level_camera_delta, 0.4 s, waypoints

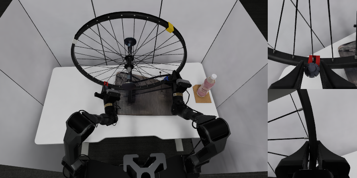R 240 754 541, 4 -11 99, 95 32 0, 13. L -171 867 509, -21 12 97, 81 58 10, 28. Camera 1035, 0 87 50, 100 0 0

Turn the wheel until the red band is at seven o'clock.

R499498501501499500495 L500501514499499499472
